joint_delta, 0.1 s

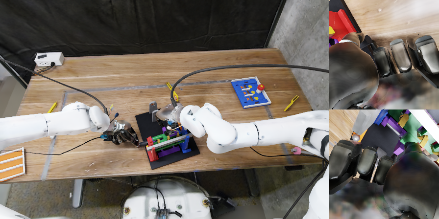R joints 6 -50 -90 -140 -34 -56 41, 434 -2 126, -10 4 -99, -96 -25 8, 28, tips -18 -147 239, -17 -183 240, 3 -143 142, 23 -147 143, 40 -148 124. L joints -31 59 121 -116 -50 36 -8, 416 113 36, -57 -47 -68, 66 24 -71, 15, tips -40 154 229, -41 179 230, -19 151 138, 1 153 133, 18 163 120. Camera 34 36 875, 55 -5 -83, -10 -100 0

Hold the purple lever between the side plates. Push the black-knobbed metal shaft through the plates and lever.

R509500507495503497508502t500500500i500501500m500500500 L500495498506498500500485t500499500i500500500m500500500
